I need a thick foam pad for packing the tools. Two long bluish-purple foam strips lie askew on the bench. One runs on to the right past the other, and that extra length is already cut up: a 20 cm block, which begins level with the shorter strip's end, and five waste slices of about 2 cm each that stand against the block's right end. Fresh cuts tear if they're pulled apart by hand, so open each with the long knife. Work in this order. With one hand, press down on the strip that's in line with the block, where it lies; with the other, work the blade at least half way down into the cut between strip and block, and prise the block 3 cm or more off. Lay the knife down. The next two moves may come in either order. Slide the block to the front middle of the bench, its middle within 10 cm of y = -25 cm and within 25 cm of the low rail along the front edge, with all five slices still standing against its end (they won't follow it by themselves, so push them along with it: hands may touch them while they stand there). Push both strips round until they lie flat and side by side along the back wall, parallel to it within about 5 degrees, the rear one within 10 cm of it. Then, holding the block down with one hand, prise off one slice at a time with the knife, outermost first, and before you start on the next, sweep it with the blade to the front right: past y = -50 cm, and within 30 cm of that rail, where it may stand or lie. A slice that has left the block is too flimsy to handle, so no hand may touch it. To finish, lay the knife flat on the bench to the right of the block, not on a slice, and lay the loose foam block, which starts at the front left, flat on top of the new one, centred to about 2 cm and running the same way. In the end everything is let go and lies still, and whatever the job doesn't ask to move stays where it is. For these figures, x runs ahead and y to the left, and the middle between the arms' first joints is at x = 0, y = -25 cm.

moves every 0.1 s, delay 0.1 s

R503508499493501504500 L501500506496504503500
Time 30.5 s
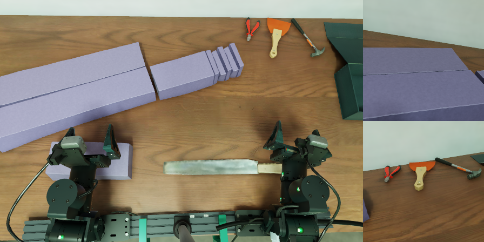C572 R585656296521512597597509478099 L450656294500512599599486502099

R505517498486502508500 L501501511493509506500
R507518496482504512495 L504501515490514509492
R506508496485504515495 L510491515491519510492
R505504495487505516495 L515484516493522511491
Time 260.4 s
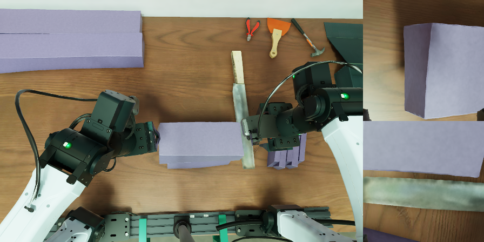C572 R560657293477597507489490599069 L486655287536588530592461504066

R512495506503502494500 L486504499500498506500
R512495506503502494500 L487504499501498506500
R511496505502501494500 L490503500501499505500
R509498503501501495500 L492503499500499504500
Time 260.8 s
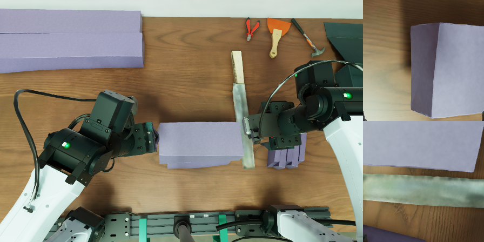C572 R561656294478597509489489599069 L484655287534589530593463505069

R507500501501501496500 L495503499
R504501500 L498502500
R502501500 L499502499
L500502499
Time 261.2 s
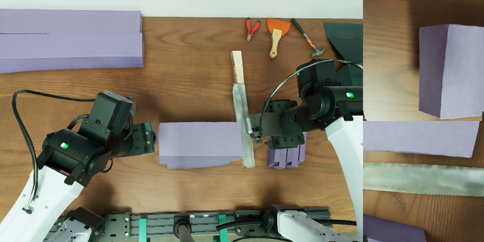C572 R563656294482598510490488599069 L483656287531590530594466505069

L500502499
L500502499
L500502499
L500502499
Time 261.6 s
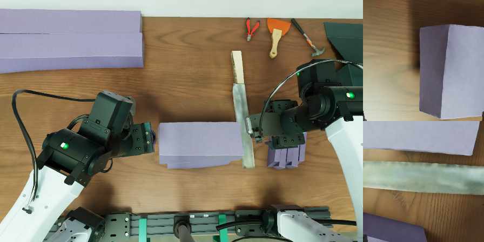C572 R563656294483598510490488599069 L483656287531590530594466505069

hold
hold
hold
hold
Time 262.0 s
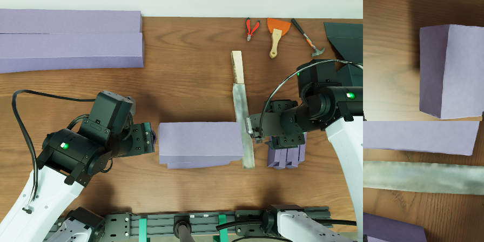C572 R563656294483598510490488599069 L483656287531590530594466505069

hold
hold
hold
hold
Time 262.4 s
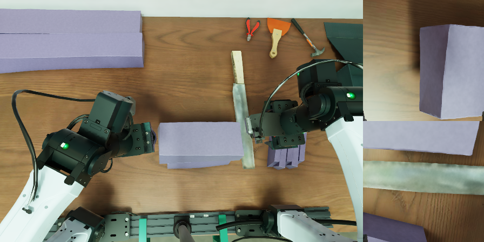C572 R563656294483598510490488599069 L483656287531590530594466505069

hold
hold
hold
hold
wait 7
done
